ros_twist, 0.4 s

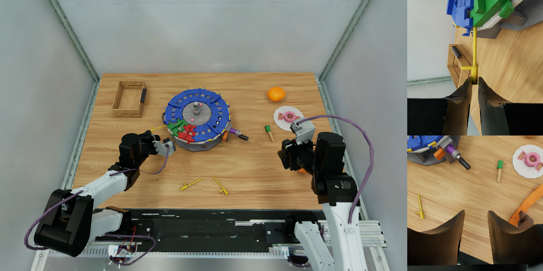R 218 -251 217, 77 33 -54, 40 -92 1, 36. L 350 237 111, 88 -30 -38, -45 -21 -87, 9. Camera -142 -3 941, 50 2 -86, 2 -100 -2

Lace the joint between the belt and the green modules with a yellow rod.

right_twist: {linear: {x: 0.000, y: 0.000, z: 0.000}, angular: {x: 0.00, y: 0.00, z: 0.00}}
right_gripper: {position: 0.036}
left_twist: {linear: {x: 0.012, y: -0.024, z: -0.001}, angular: {x: 0.00, y: 0.00, z: 0.00}}
left_gripper: {position: 0.000}
